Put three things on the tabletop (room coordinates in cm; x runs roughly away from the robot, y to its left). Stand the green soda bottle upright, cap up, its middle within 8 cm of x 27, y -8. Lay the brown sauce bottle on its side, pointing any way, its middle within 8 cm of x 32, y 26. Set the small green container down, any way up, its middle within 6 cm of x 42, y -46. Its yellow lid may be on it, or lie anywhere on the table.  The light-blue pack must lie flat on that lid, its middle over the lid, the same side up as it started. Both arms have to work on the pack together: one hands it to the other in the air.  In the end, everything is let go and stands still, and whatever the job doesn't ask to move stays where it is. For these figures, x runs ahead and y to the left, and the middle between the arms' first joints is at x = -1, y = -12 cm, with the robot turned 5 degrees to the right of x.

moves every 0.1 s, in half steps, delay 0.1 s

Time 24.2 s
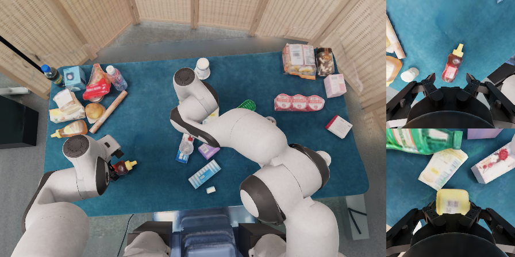C576 R501770344506600503425506435085e555651254 L417752272494599492571498429085e450611196

R490502501493496509500 L494500501496498504500
R488504501496496506500 L496502502
R490502501498496504500 L498504500
R494502503498496504500 L500506502
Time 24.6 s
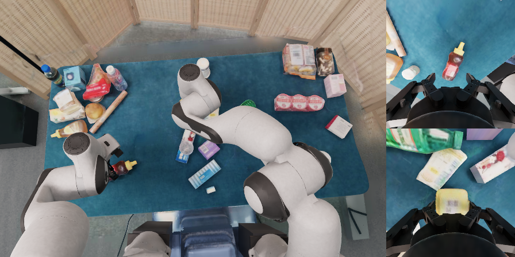C576 R500770343502600500425501434085e557652256 L416751272492599490572499430085e450611196

R498500504 L500506502
R502500504 L500504502
hold
hold
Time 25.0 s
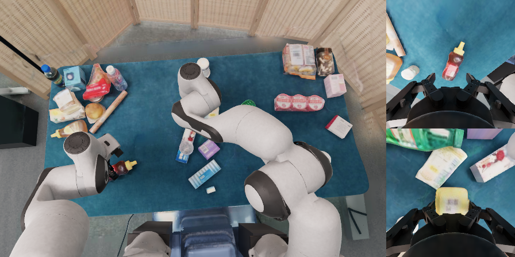C576 R500770344500600499426500433085e558653256 L416751272492599489572498430085e450611197

hold
hold
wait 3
R500500498500500500460 L502500500502500500483
R500500498502500500460 L502500500502500500483
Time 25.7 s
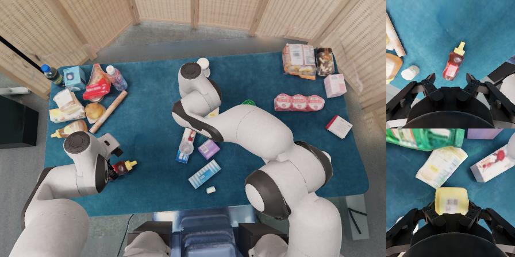C576 R500771344500600499426499433083e558653257 L416751273492599489572498430083e450611197

R500500498502500500460 L502500500502500500487
R500500498500500500460
R500500498500500500460
R500500498500500500460
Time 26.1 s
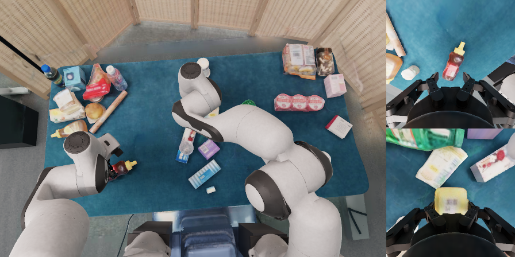C576 R500770344500600499426499433079e558653257 L416751273492599489572498430068e450611197

hold
hold
R500494498
R500488498 L502500496
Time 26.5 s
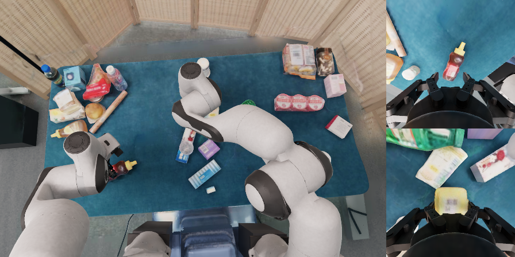C576 R500770344500600499426499433079e558653257 L416751273492599490572499430068e450611197

R500472498
R500454500
R502428500500498500490
R504406500
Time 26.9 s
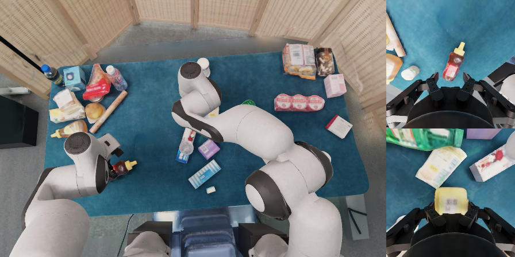C576 R499769344500600499426499433079e558652256 L416752273492599490572498430068e450611197

R506390499500492498490
R508384499500490500490
R517392493500486500490
R523404488498484500490
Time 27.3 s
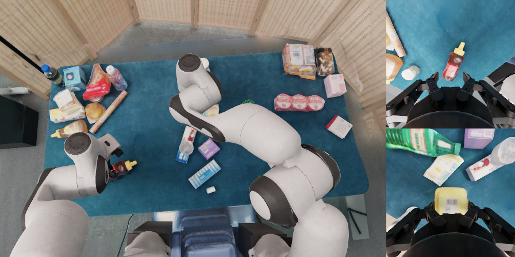C576 R499756345500600500428499430079e560646253 L416751273492599490572499430068e450611197

R538424475498482498490
R549442462498482498490
R567462447498482498490
R578474436498482500490
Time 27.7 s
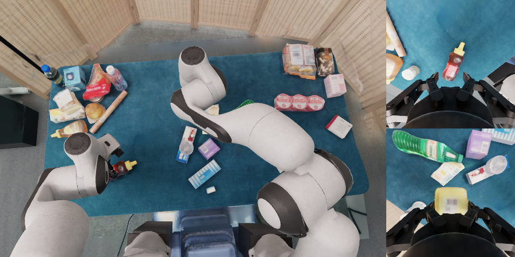C576 R502746343500600499434499424079e563640249 L416751273492599490572499430068e450611196

R586482429500482500490
R588484427502480500490
R591486425504480500490
R589484425504480500490
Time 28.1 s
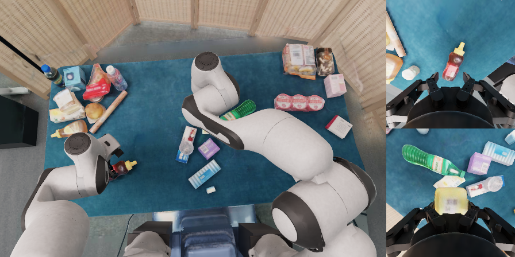C576 R513745335500600497442498419079e568633243 L416751273492599490572499430068e450611196

R589484425504482500490
R587482425506482501490
R586482427506482501490 L506502501
R586484427506480501490 L510502499
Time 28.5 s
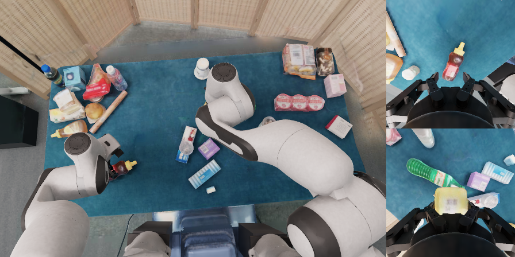C576 R524745327500600497450497413079e573626235 L416751273492599490572499430068e450611196

R586484427506480501490 L528504496
R586484429506480499490 L545504496500502498500
R586484429506482499490 L567504496
R584484429506482499490 L585502495502504498500
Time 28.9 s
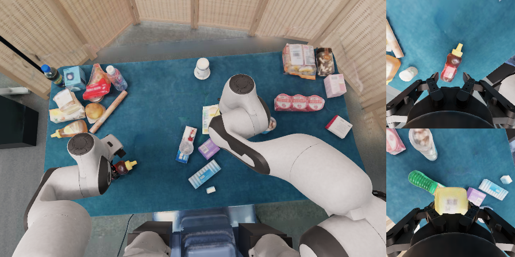C576 R536745317500600497459497409079e576620226 L419752272492599489571498430068e450611196

R584484431506482501490 L597502494504504496500
R584484431506482499490 L603502493506504495500
R586484431506480499490 L605504491506502495500
R586484433506480499490 L605504491507502493500
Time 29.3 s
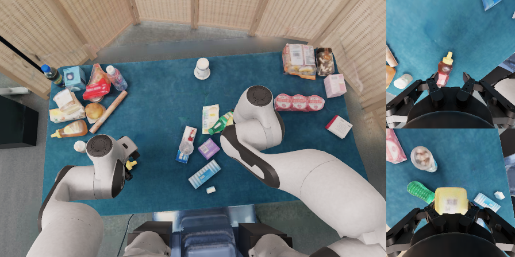C576 R547745308499600496467496406079e577616217 L432753271491599490569499428068e452611193

R586484433508480499490 L605504491507500493500
R588484435508482499490 L605504491507500493500
R588484435508482499490 L605504491506500495500
R588484435508482499490 L605504491504502494500
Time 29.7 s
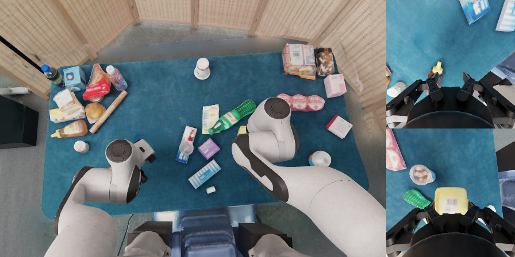C576 R559745299499600496477496403079e577613208 L446754269493599492568499426068e454610190

R586486437508482499490 L605504493505502492500
R585486439506482499490 L605504493505502492500
R585488449506482499490 L603504493505500492500
R586488461506480499490 L603506491504500494500
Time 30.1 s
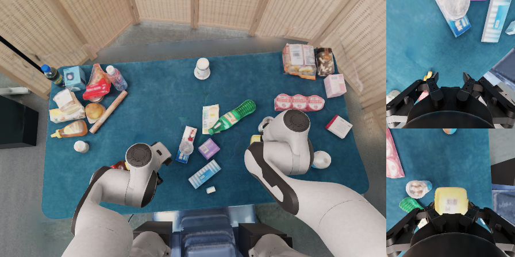C576 R571744291499600496486496401079e577611199 L461755268494600494566499425068e456610189

R588492483508480499490 L603506491504500494500
R588494499508482499490 L605508491504500494500
R591496518506482499490 L605508491503500492500
R592500530504480496490 L605510491503502492500
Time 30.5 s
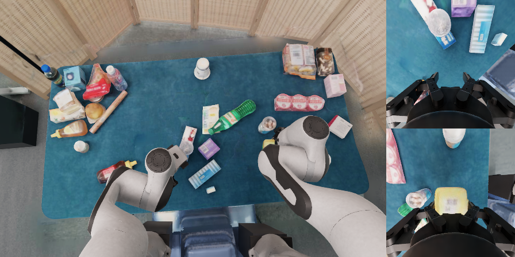C576 R583744288499600497495497400079e578611196 L475755266495600497564501424068e457610189

R591504540504480496490 L605514493503502492500
R590510550502478496490 L605516495501502494500
R580524549502478498490 L607522495501500494500
R572536546502480498490 L607526497499500494500
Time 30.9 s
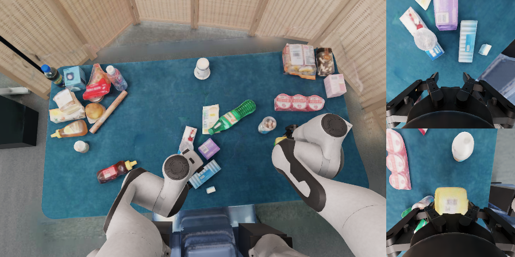C576 R595744291499600499505499400079e581611199 L489755264496600499562502422068e459611190

R555556539500480498490 L604534499499500494500
R544568532500480496490 L600542498499500494500
R528580524500482496490 L588546501497500494500
R518582520500484496490 L574546502497500494500
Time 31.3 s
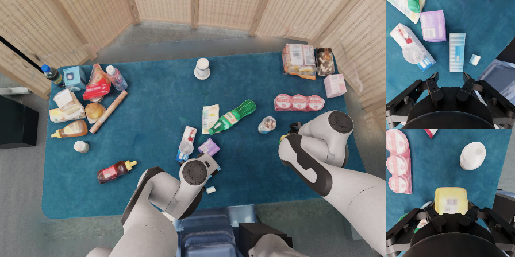C576 R602751295499600499513499401079e585613208 L501758263497600501561503421068e463611196

R515568515500488498490 L556540505496500496500
R513558515502490498490 L542532505
R515546517502492496490 L532526507
R515536515502494496490 L528520506
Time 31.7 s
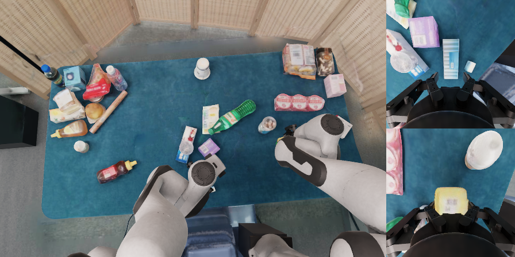C576 R602762295499600498518498402079e588616217 L508763262499600501561502421068e466612203

R515530515502494496490 L524516506
R513520515 L522514506
R513518515 L520512506
R513518513 L520510506
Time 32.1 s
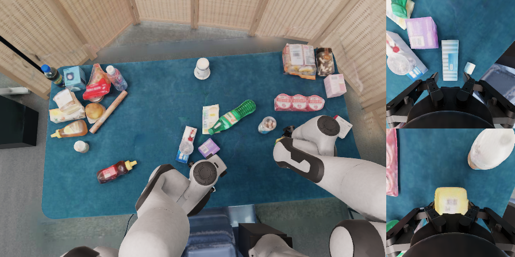C576 R602766295499600498520498402079e589618221 L509764262499600501561501421068e467612205

R513518513 L518510505
R513520511 L518510505
R511516513 L516508505
R511514513 L510508503
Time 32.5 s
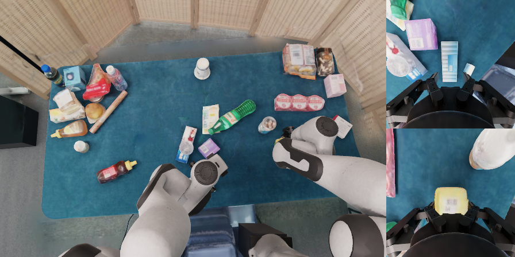C576 R603769295499600498521498402079e590619224 L510764263499600500561501421068e468613206

R511508513 L506504502
R511504513
R511502513
R511500513 L496498502
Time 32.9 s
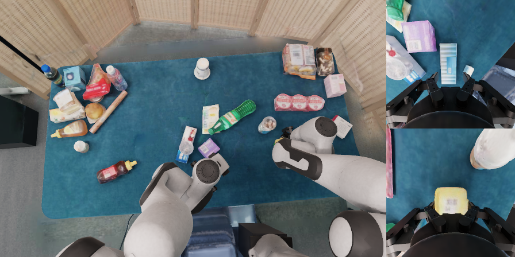C576 R603770295499600498521498402079e590619225 L511765263499600500561500421068e469613208

R511502513 L496498500
R509502511 L496498500
R503502506 L496498500
L496498500
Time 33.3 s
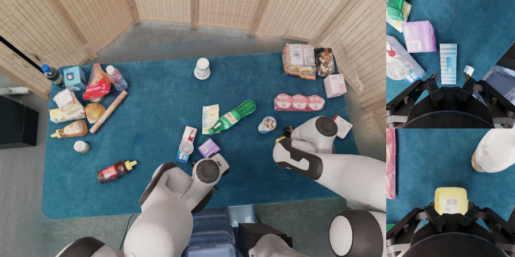C576 R604770297500600499522499402079e590620225 L512765263499600500561500421068e469613208

L496498500
L496498500
L496498500
L496498500
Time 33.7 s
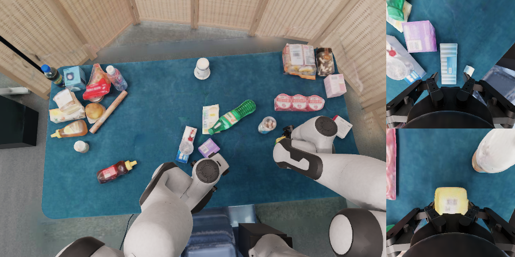C576 R604770297500600499521499402079e591620226 L511765263499600500561500421068e469613208

L498498498
hold
hold
hold
L498498500
L498498500
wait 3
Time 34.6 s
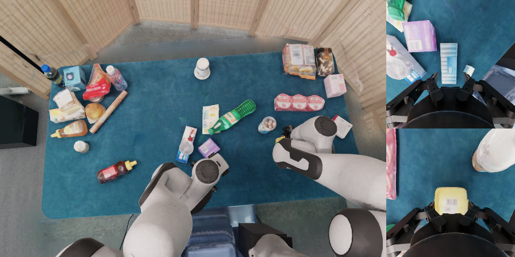C576 R604770297500600499521499402079e591620226 L511765263499600500561500421068e468613208

hold
hold
R500500498500500500514 L498502502
R500500498500500500506 L498504504
R500492498500500500506 L496514506
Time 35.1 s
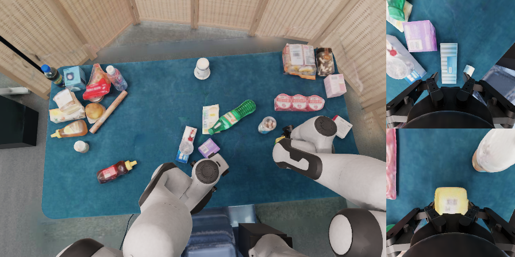C576 R604770297500600499521499402082e591620226 L511765263499600500561500421068e468613208

R500484498 L494526505
R500462498 L496542506
R500442498500500504500 L498556504
R496420496495496512500 L502562502
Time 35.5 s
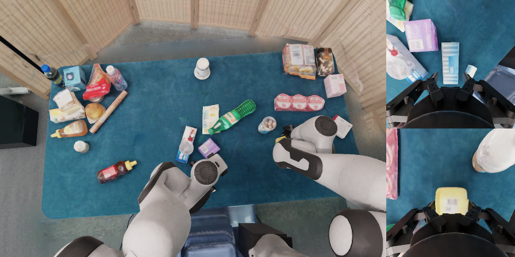C576 R604769298501600500521500402085e590619224 L510767264499600502560502420068e469613210

R493406491492492519500 L504562502
R495422492495492518500 L506548502
R491428491494488526500 L510538505
R487440487492486529500 L511528507
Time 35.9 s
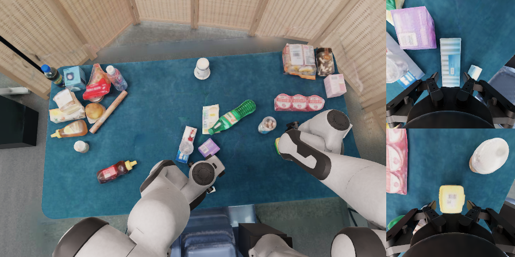C576 R604759298494600497523499403085e588616218 L508773263499600501560501420068e470616217

R483446487491486533500 L513522509
R487460491494488524500 L513518509
R487462493494490522500 L511516509
R483466493494490522500 L511516507
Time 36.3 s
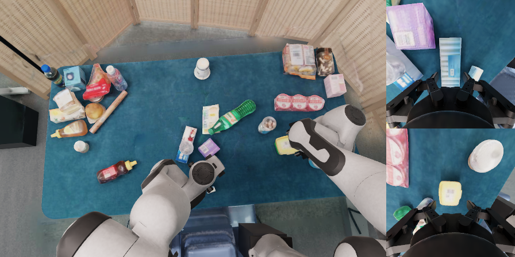C576 R603753296483598493527498404085e588615214 L509774263500600501561501420068e471617219

R481466492496490522500 L509514507
R484466495496490522500 L510514505
R486466495496492520500 L506510504
R488472495499494516500 L504506502
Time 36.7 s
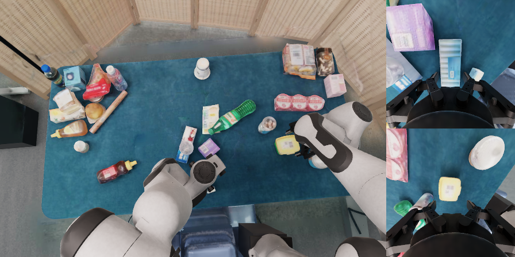C576 R601750295476597490531497405085e588615213 L510776264499600500561501421068e472617221

R488472497499494516500
R486472495498492518500
R488474495499494516500
R492478497501494512500 L498496500
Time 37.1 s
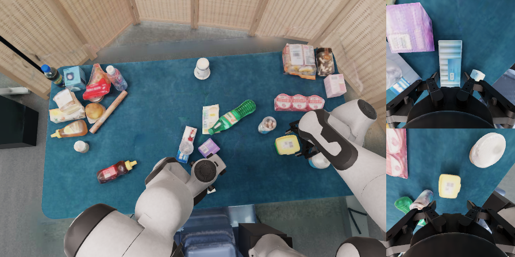C576 R600748295471595488533497406085e589615213 L510777264499600500561500421068e473618222

R494482498501496508500 L498496500
R492484497501496508500 L498496500
R492486497501496508500 L498496500
R492486497501498508500 L498496500
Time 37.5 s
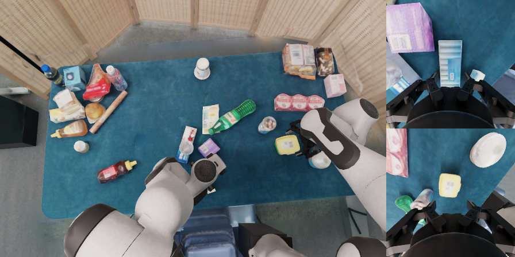C576 R600747295470595487534498406085e589615213 L510777264499600500561500421068e473618222

R496486498501498506500 L498496500
R498490498 L498496500
R498494498 L498496500
L498496500
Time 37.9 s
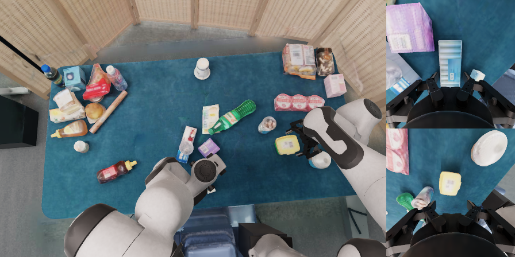C576 R600745295467594488535499406085e589614212 L510777264499600500561500421068e473618222

hold
hold
L496498498
L496500496
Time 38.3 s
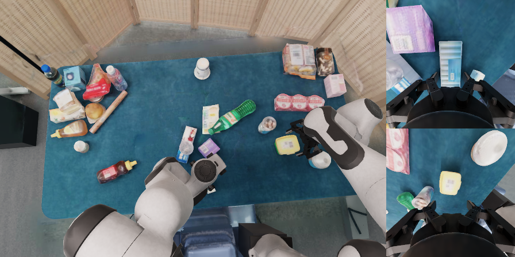C576 R599745295467594488535500406085e589614212 L510776264500600500561500421068e472618222

L496500496
L498500498
L498500498
hold
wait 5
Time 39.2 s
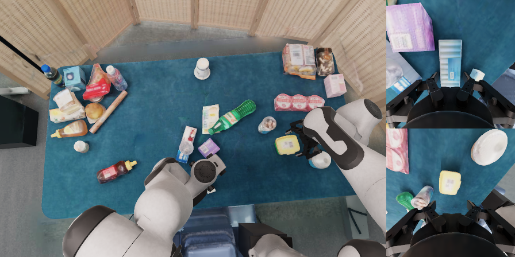C576 R599745294467594487535500406085e589614212 L510776264499600500561500421068e472618221

R502500502500500500495 L500500500500500498460
R502500502500500500495 L500500500500500498460
L500500500500500498460
L502500502500500498460
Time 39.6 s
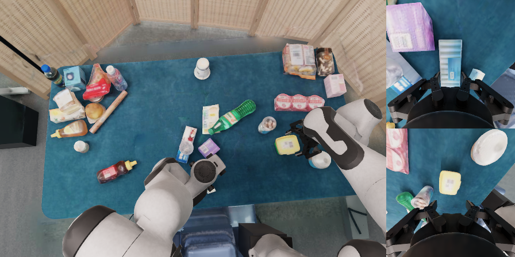C576 R599745294467594487535500406080e589614212 L510776264499600500561500421052e472618221

L502502500500500498460
L502500502500500498460
L502500502500500498460
L502500502
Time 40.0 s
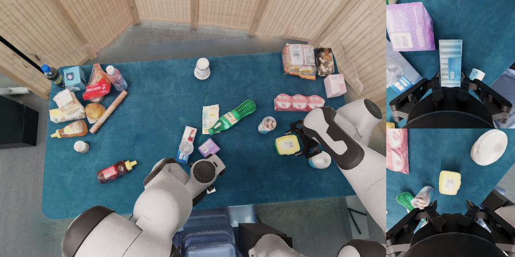C576 R599745294467594487535500406080e589614212 L510776264500600500561500421049e472618221

R494498501 L504496502
R490496501 L504490502
R472490498 L506476502
R458482495 L508460505502504500490
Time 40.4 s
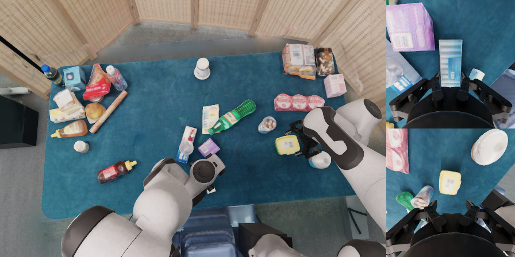C576 R599745294467594487535500406080e588614212 L510776264500600500562500421049e472617221

R437472491498500502500 L507438507502506498490
R421462483 L505420506502508498490
R409456478498500504500 L505406506504512498490
R406452474 L503398508504514496490
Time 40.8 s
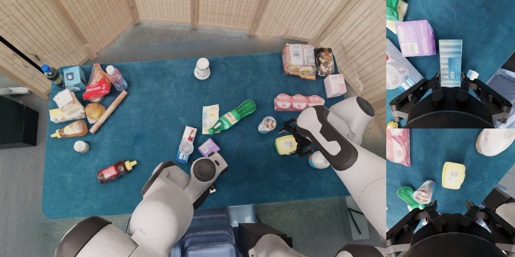C576 R591743295466593487536500407080e586614210 L513769265503600501560498420049e470615215

R404454476 L509402515506516497490
R406458478498500502500 L514408519506518495490
R405462484 L526422530505518492490
R405466488498500504500 L537434539503518492490
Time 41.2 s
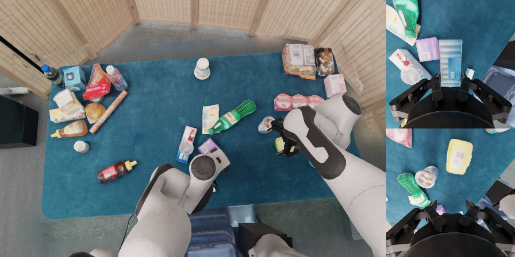C576 R577737294464592486536500407080e582612206 L514757269507600505554500416049e467612202

R406470492 L548444552503518490490
R406472496498500504500 L555452563501518490490
R406472498 L557458567499518490490
R407472502496500504500 L559464567499518490490
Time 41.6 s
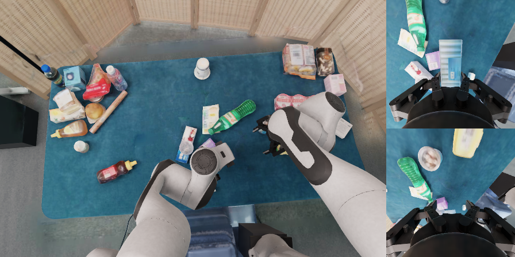C576 R563734295463592485537500407080e579612203 L519749277511599509546502411049e466611199

R413480503 L555472561497516492490
R424488502 L550480552497514492490
R448494500 L539490535495510494490
R460510499 L532494525494506496490
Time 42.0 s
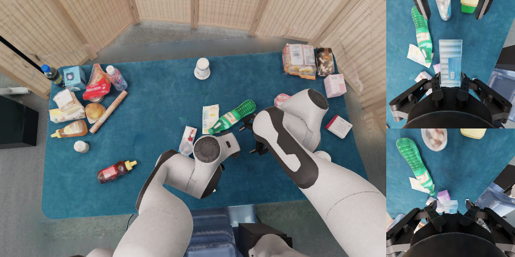C576 R550732295462591484538500407080e578612203 L524744285516598510540503408049e466612202

R468520499 L525498516492504497490
R472526502 L523496512492504497490
R478524500 L519496508494504498490
R482524498 L518498505494502499490
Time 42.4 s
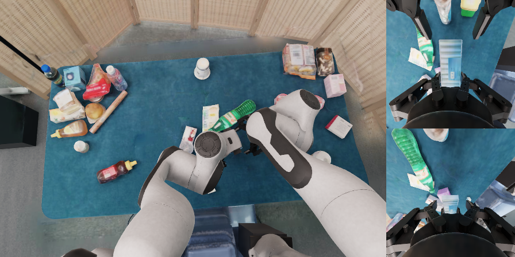C576 R546733295461591483538499407080e577612204 L526744288517598510538503408049e467612204

R486522499 L516498503494502499490
R486522497 L516498503494502499490
R486524495 L516498503494502499490
R488522495 L514498505
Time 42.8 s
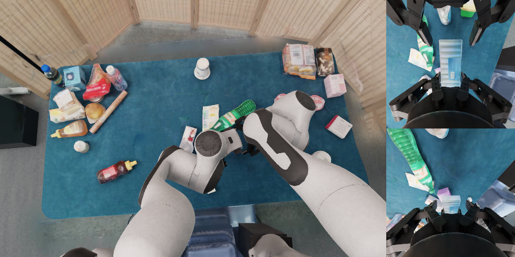C576 R544736295461591483538499407080e577612206 L526743288517598509538502407049e467612205

R488520495 L510500503
R488520495 L504502502
R490514497
R492512497
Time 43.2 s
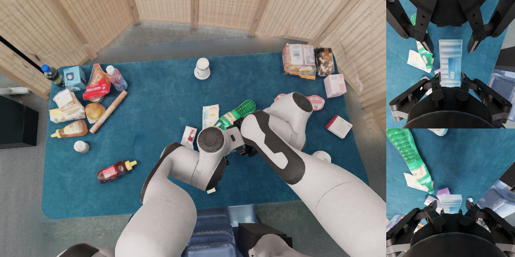C576 R543738294461591483538499407080e577613208 L528743288518598507537500407049e467612206

R494508498
R496506498
R496506498
R496504498
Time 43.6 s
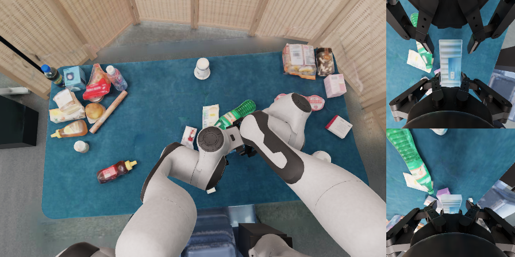C576 R543739294461591483538499407080e577613208 L528744288518598507537500407049e467613206

R496504498
R498502498
hold
hold
